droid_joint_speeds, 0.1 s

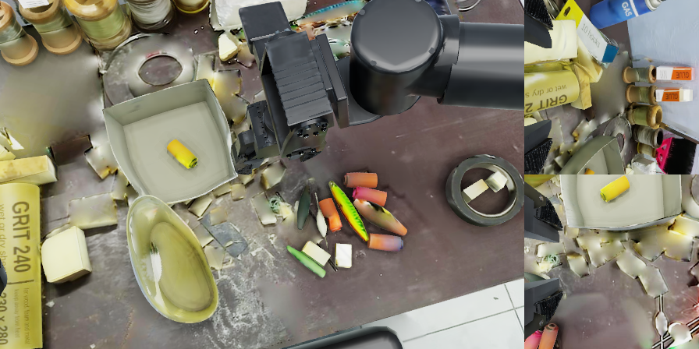R joints -81 -42 91 -108 -160 22 -77, 396 -81 89, 7 6 -100, 0 -100 -6, 45. L joints 19 9 28 -154 -13 72 -55, 374 331 144, 79 -22 -57, -26 -96 0, 82. Camera 167 -3 767, 30 -8 -95, -26 -97 0

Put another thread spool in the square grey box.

[0.11, -0.45, 0.00, -0.42, -0.07, -0.48, -0.08, 0.34, 0.00, 0.00, 0.00, 0.00, 0.00, 0.00, 0.00, 0.00]
